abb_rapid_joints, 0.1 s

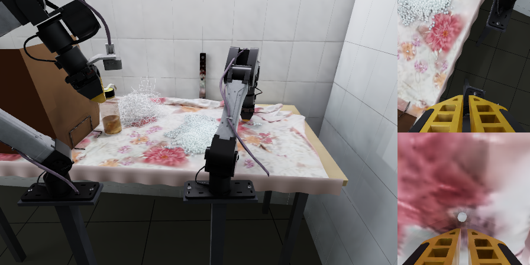R joints -19 139 117 -59 0 -96, 475 -398 13, 14 -5 -99, 96 -23 14, 5. L joints -65 53 80 -92 3 6, 59 85 273, 13 -40 -91, -95 -32 0, 5. Camera -543 -160 488, 88 -2 -47, -2 -100 0
T_ROB_R: MoveAbsJ [-19.3,139.4,116.7,-59.4,0.3,-96.1], vmax, fine, tool0;
T_ROB_R: g_MoveTo 5.2;
T_ROB_L: MoveAbsJ [-64.6,53.5,79.6,-91.7,3.3,6.5], vmax, fine, tool0;
T_ROB_L: g_MoveTo 4.9;

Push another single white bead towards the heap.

T_ROB_R: MoveAbsJ [-16.6,138.8,116.2,-59.9,0.6,-95.7], vmax, fine, tool0;
T_ROB_R: g_MoveTo 5.0;
T_ROB_L: g_MoveTo 4.2;
